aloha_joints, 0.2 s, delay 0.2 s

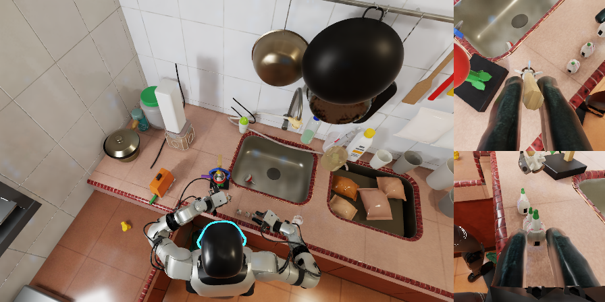R joints 12 -61 16 -3 38 -14 41, 231 -157 44, 53 75 -40, 83 -55 7, 17. L joints -47 41 -37 -33 -44 64 -10, 291 -4 106, 47 -62 -63, -88 -39 -27, 12. Camera -105 -2 1131, 54 -2 -84, -1 -100 2
[-0.824, 0.719, -0.646, -0.573, -0.764, 1.125, -0.178, 0.16, 0.202, -1.057, 0.271, -0.057, 0.668, -0.246, 0.724, 0.23]

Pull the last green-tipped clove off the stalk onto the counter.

[-0.824, 0.719, -0.646, -0.573, -0.764, 1.125, -0.178, 0.00, 0.160, -1.018, 0.304, 0.072, 0.673, -0.281, 0.821, 0.02]
